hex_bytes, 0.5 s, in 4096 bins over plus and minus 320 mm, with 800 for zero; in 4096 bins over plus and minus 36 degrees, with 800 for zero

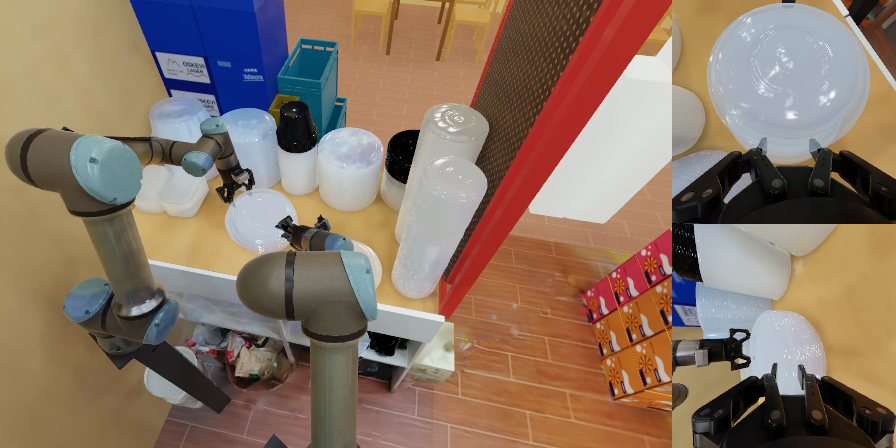R -167 923 683, -62 52 59, 38 86 -35, 35. L -333 951 840, 10 99 -9, -68 0 -73, 70. Camera 1011, 1 79 61, 100 -2 0

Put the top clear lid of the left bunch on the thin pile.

7FC8157EA8057FB7F99927FD80480880080080033F
